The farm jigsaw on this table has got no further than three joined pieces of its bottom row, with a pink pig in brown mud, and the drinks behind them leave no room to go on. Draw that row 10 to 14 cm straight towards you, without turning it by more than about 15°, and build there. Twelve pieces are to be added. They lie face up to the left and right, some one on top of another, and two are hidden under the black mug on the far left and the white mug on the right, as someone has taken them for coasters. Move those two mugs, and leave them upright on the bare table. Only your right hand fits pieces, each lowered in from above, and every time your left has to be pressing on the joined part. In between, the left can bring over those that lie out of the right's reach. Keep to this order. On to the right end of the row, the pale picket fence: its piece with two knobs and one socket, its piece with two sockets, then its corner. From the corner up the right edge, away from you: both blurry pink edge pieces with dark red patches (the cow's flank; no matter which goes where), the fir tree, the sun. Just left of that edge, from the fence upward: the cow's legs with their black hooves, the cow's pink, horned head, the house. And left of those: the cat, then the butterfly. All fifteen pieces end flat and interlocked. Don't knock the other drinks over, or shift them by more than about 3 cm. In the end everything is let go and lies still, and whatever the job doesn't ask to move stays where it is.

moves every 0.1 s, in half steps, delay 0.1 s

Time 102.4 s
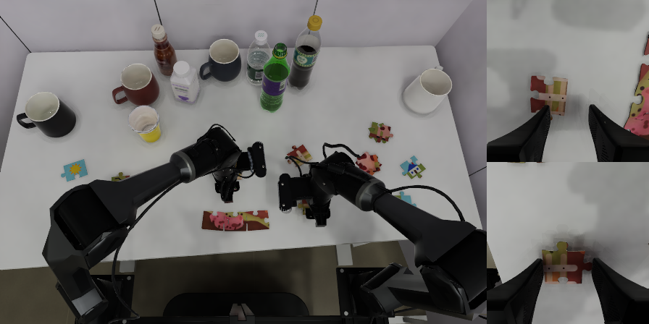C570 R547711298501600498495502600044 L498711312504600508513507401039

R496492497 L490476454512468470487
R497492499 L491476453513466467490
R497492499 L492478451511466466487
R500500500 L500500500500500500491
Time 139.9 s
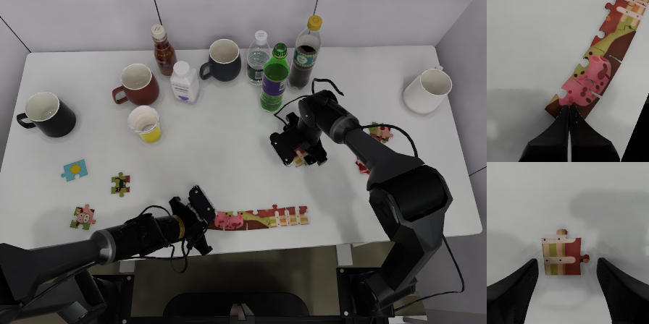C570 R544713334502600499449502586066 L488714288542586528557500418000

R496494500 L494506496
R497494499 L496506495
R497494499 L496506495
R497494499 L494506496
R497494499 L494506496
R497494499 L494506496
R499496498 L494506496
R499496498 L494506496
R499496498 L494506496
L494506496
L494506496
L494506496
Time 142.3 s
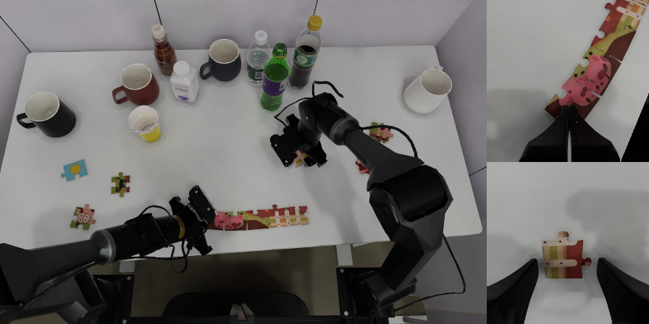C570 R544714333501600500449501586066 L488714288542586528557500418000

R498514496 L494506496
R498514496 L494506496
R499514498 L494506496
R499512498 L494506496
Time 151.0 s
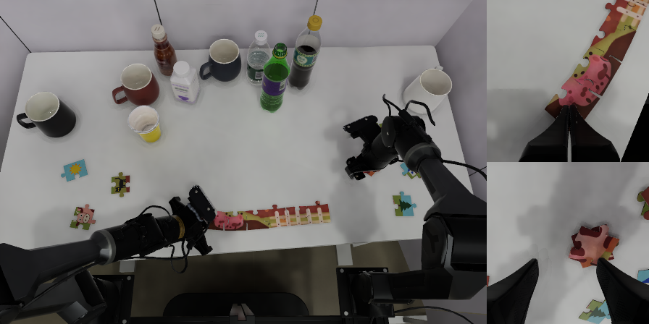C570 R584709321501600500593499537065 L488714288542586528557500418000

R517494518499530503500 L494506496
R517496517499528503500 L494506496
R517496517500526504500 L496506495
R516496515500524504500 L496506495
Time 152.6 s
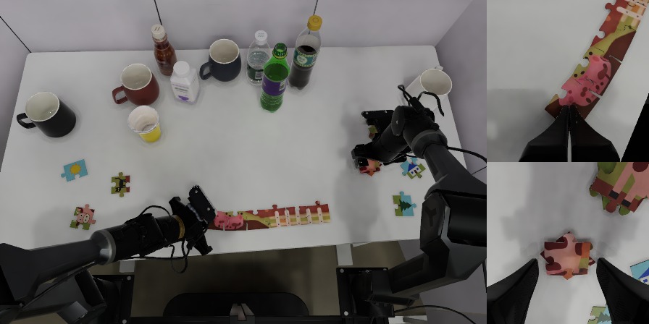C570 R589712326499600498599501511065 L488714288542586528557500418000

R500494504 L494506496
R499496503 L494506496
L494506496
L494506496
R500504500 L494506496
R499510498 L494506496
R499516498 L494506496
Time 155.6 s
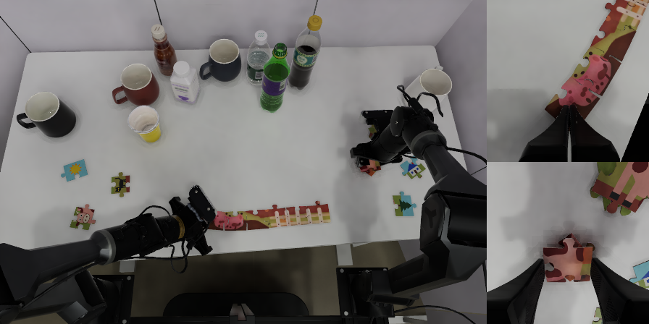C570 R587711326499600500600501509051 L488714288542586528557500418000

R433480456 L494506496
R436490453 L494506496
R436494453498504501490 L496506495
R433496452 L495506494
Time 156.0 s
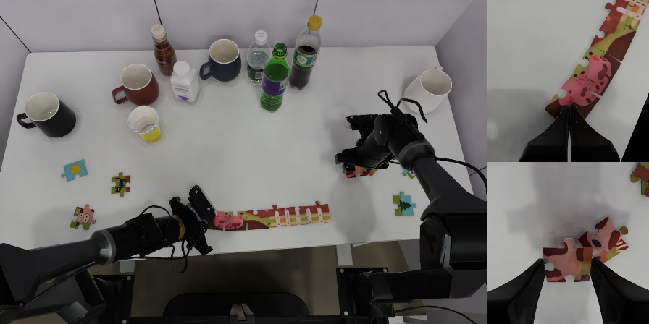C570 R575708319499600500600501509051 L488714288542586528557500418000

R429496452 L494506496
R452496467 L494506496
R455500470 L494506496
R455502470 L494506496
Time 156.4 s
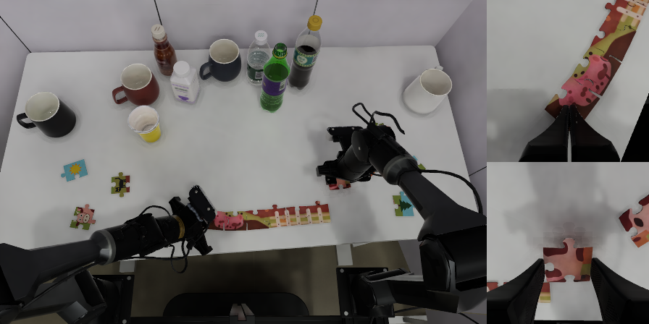C570 R565708312499600499600501509051 L488714288542586528557500418000

R453504471 L494506496
R460502477 L494506496
R468502484503504501490 L494506496
R476506487 L494506496
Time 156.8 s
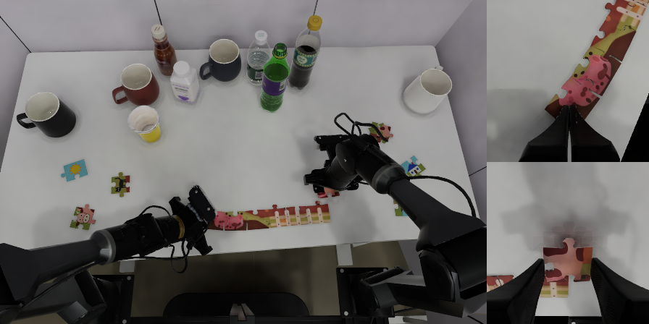C570 R558709307500600498600501508051 L488714288542586528557500418000

R482508491 L494506496
R486508493 L494506496
R489508496 L494506496
R489510496 L494506496
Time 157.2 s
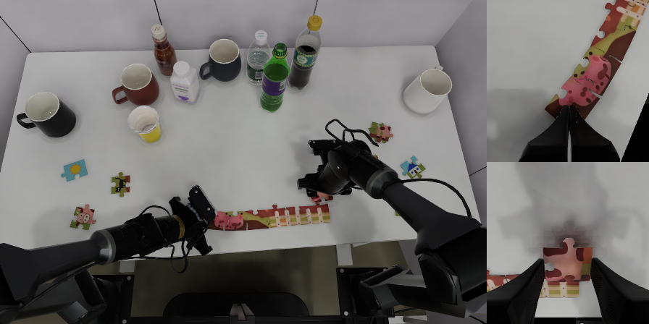C570 R555711306499600499600501507051 L488714288542586528557500418000

R490512493 L496506495
R493512494 L496506495
R496508497 L494506496
R499504498 L494506496
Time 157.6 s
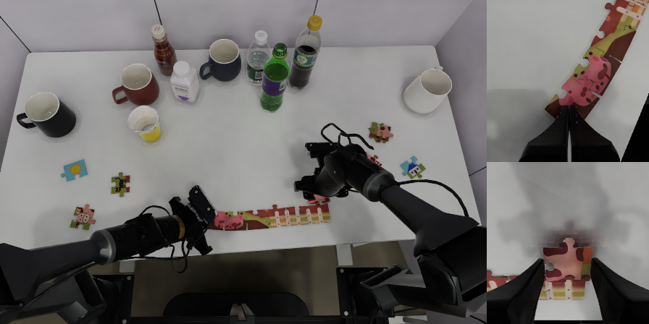C570 R553712305499600500600501507051 L488714288542586528557500418000

L494506496
L494506496
L494506496
L494506496
L496506495
L496506495
L494506496
R500506500 L494506496
R497508499498502501490 L494506496
R497510499 L496506495
R497510499 L494506496
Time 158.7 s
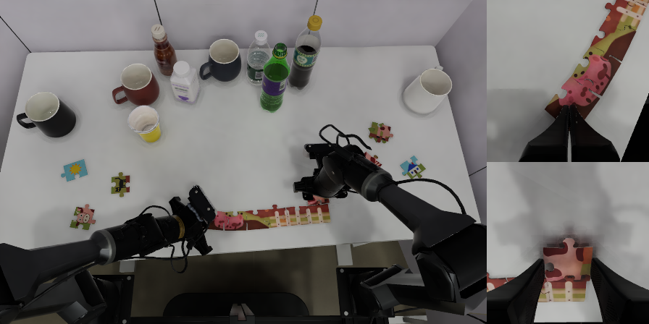C570 R554713305500600499600501507051 L488714288542586528557500418000

R497508499 L494506496
R498504501 L494506496
L496506495
L496506495
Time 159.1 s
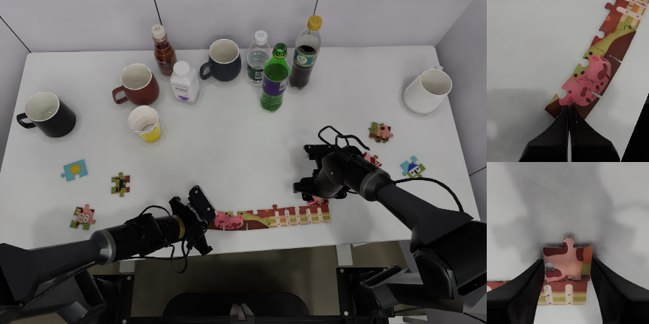C570 R554714305500600499600501507051 L488714288542586528557500418000

R498502501 L494506496
R498504501 L494506496
R498506501 L494506496
R500508500 L494506496
R499508498 L494506496
R499506498 L494506496
R500506500 L494506496
R500506500 L494506496
R499506498 L494506496
R499506498 L496506495
R497506499 L496506495
R500506500 L494506496
R496502500 L494506496
R493498499 L494506496
R493498499 L494506496
R493498499 L494506496
R493498499 L494506496
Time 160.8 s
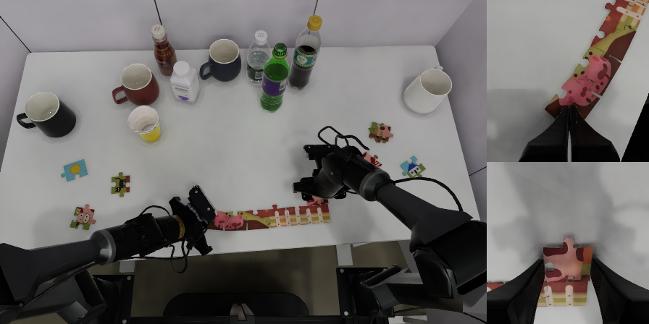C570 R553715305499600499600501506051 L488714288542586528557500418000

R495498498 L494506496
R496498500 L494506496
R496498500 L496506495
R496504500 L495506494
R497508499 L494506496
R498508501 L494506496
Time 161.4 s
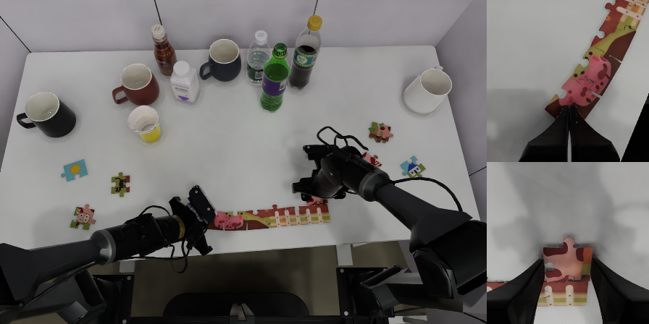C570 R553715305499600499600501507051 L488714288542586528557500418000

R498506501 L494506496
R498506501 L494506496
R498506501 L494506496
R498506501 L494506496
R498506501 L494506496
R498506501 L494506496
R498506501 L496506495
R500502500500502500514 L496506495
R500500500500502500508 L494506496
L494506496
L494506496
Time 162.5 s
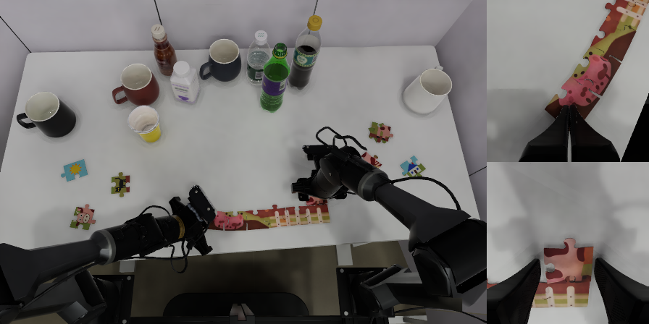C570 R553715305500600499600501506059 L488714288542586528557500418000

L494506496
L494506496
L494506496
L494506496
L494506496
L494506496
R502480499 L494506496
R502462499 L496506495
R500464500 L495506494
R498476501 L494506496
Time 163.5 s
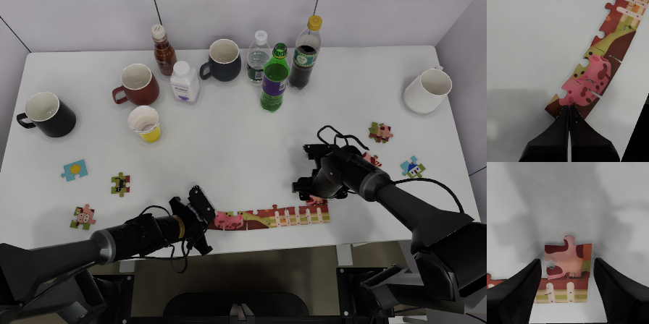C570 R553712305500600499600500506059 L488714288542586528557500418000

R499488503 L494506496
R499490503 L494506496
R482492500503500505490 L494506496
R469494499502500508490 L494506496
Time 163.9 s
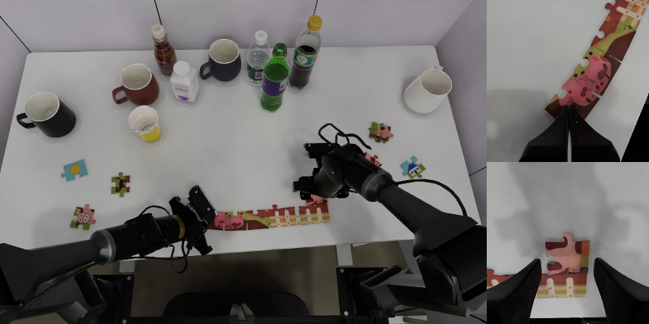C570 R553711304499600499600501506053 L488714288542586528557500418000

R463496497500500509495 L494506496
R464496499502500508500 L494506496
R471498498501500506500 L494506496
R481502502 L494506496
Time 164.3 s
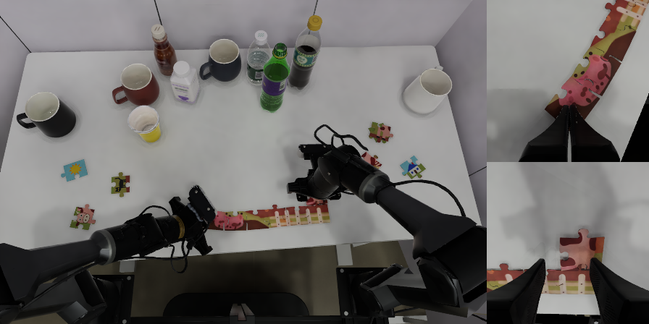C570 R548711303496600498600504506049 L488714288542586528557500418000

R487506506 L494506496
R492508506 L496506495
R494510505 L496506495
R494508505 L494506496
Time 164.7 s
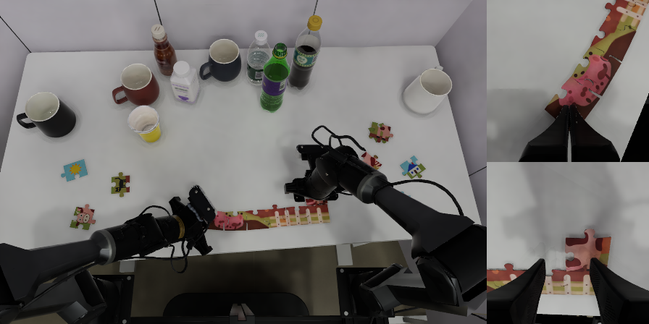C570 R547711303495600499600505506049 L488714288542586528557500418000

R495508503 L494506496
R496510500 L494506496
R496514500 L494506496
R497516499 L494506496
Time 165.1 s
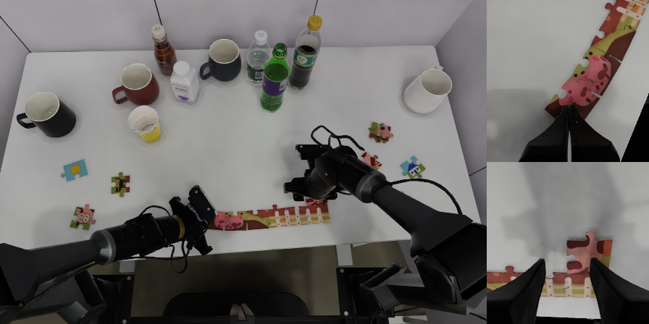C570 R547712304495600499600505506049 L488714288542586528557500418000

R497518499 L494506496
R497514499 L494506496
R497510499 L496506495
R499506498 L495506494
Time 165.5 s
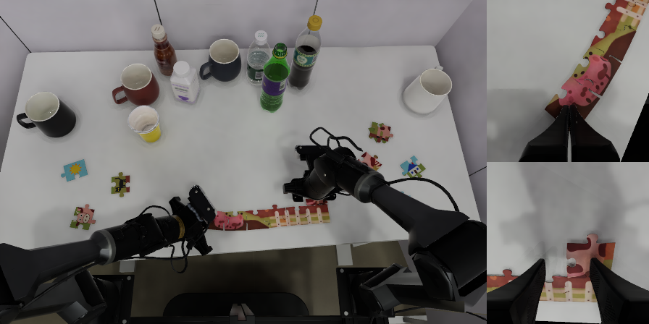C570 R547713304495600499600505506049 L488714288542586528557500418000

R499506498 L494506496
R499506498 L494506496
L494506496
L494506496
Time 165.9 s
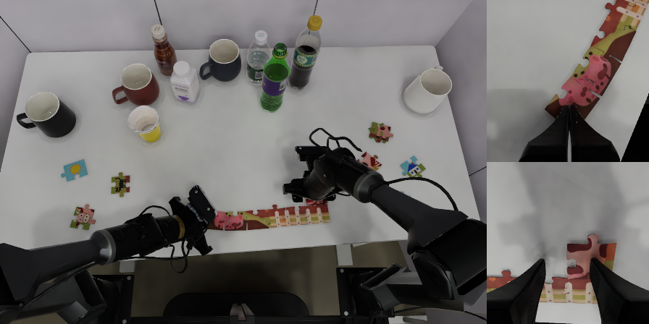C570 R547714303495600499600506506049 L488714288542586528557500418000

L494506496
L494506496
R497500499 L494506496
R497502499500502500500 L494506496
R496502497 L494506496
R497504499501504502500 L494506496
R497504499 L494506496
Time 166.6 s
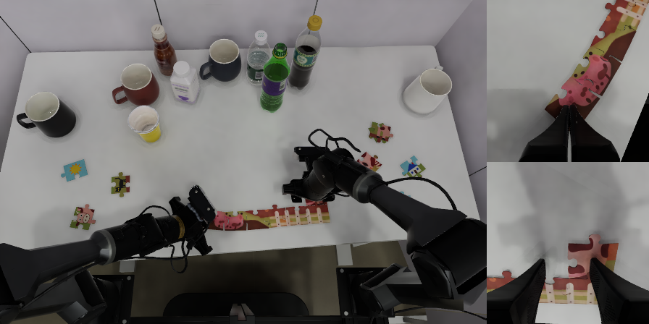C570 R546714303494600499600506505049 L488714288542586528557500418000

L494506496
L494506496
R499502498 L496506495
R499500498 L496506495
L494506496
R500500500 L494506496
L494506496
L494506496
L496506495
L496506495
L494506496
L494506496
L494506496
L494506496
L494506496
L494506496
L494506496
R500486500 L496506495
R500470500 L495506494
R515462508500510500500 L494506496
R530458517500518500500 L494506496
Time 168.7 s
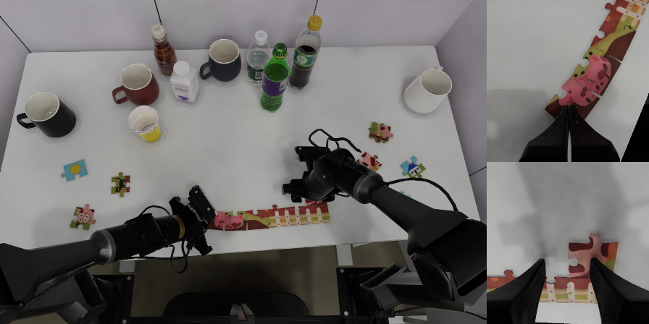C570 R546713303494600499600506504049 L488714288542586528557500418000

R550466527501528497500 L494506496
R564474534501534497500 L494506496
R574480540501540497506 L494506496
R580482544501540497506 L494506496
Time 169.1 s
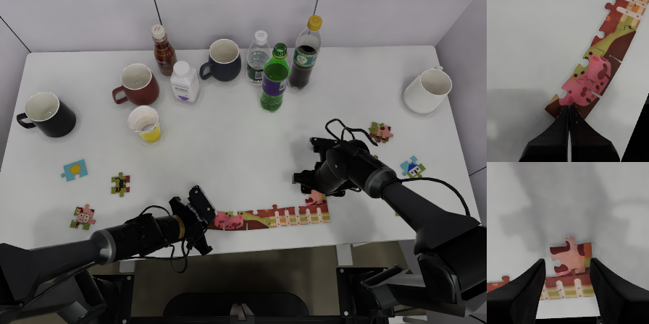C570 R554710308494600499599506486051 L488714288542586528557500418000

R581484546501542497506 L494506496
R582488543500542496500 L496506495
R584492542500542496500 L495506494
R586492541497542495500 L496506495
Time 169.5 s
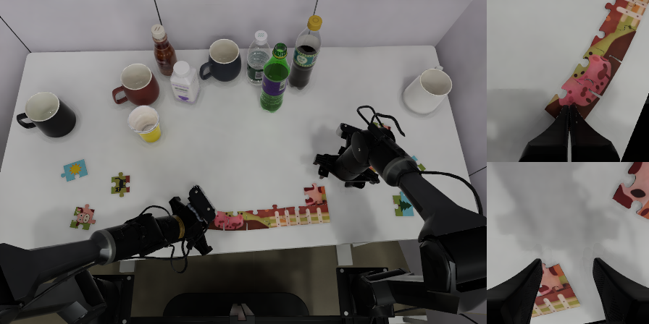C570 R567709315494600501593506463057 L488714288542586528557500418000

R586492541497540495505 L494506496
R581492537497538495505 L494506496
R561492527498528496500 L494506496
R551496520498522496500 L494506496
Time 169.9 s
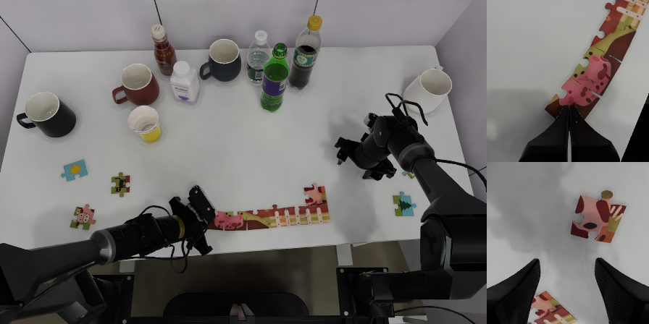C570 R577709321496600501584504445061 L488714288542586528557500418000

R548498517498520496500 L494506496
R545498516498518496500 L494506496
R541496516498516496500 L494506496
R535494512498512496500 L494506496
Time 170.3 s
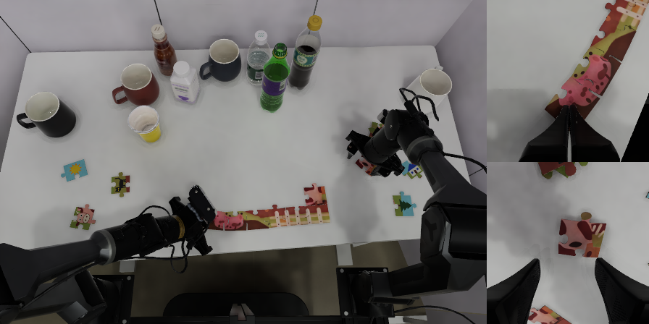C570 R583710324496600501577504436061 L488714288542586528557500418000

R528498509498510496500 L494506496
R524502504498508496500 L494506496
R524504504498506496500 L494506496
R523504507500506496500 L494506496
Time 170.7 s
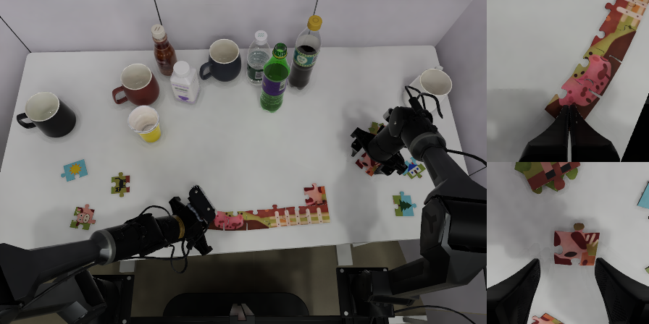C570 R585711325496600500573503432061 L488714288542586528557500418000

R524506509500506496500 L494506496
R522500509502506495500 L494506496
R518496509 L494506496
R515492508 L494506496
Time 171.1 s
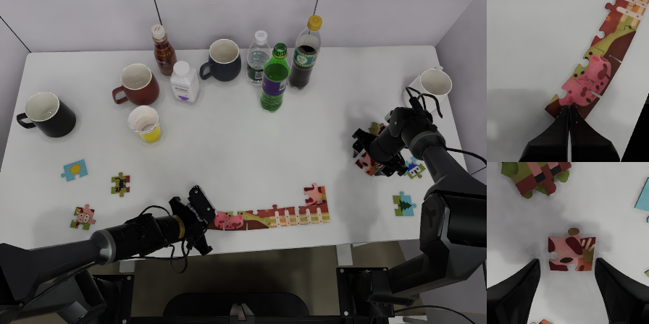C570 R587713325497600499572501430061 L488714288542586528557500418000

R514492507 L494506496
R514492507 L494506496
R514492507 L494506496
R511492506 L494506496
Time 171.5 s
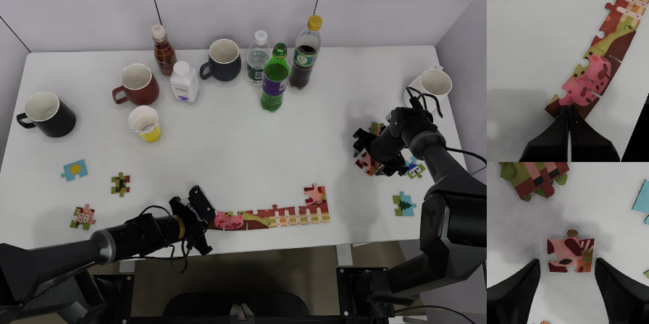C570 R588713325498600499571501430061 L488714288542586528557500418000

R506494504 L494506496
R503496501 L496506495
L495506494
L494506496
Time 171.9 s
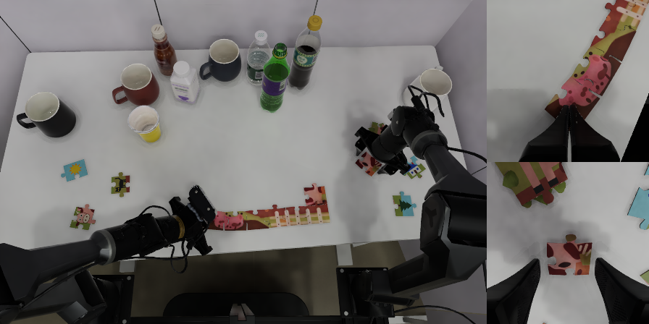C570 R589712326499600500571501430061 L488714288542586528557500418000

R502504499 L494506496
R502510499 L494506496
R501516497501502502500 L494506496
R501516497 L494506496
R499520494 L494506496
R497524493 L494506496
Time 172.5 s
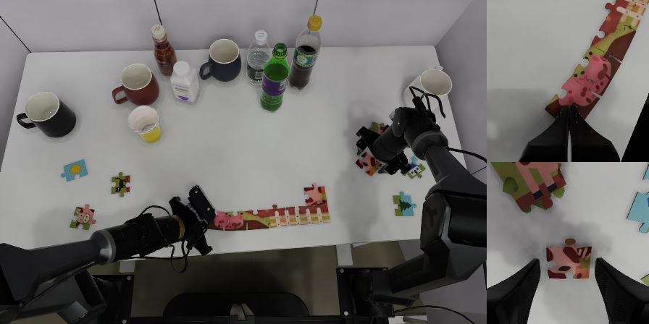C570 R590713327499600502570502429061 L488714288542586528557500418000

R497522493 L494506496
R497518493 L494506496
R495514494 L496506495
R495512494 L496506495
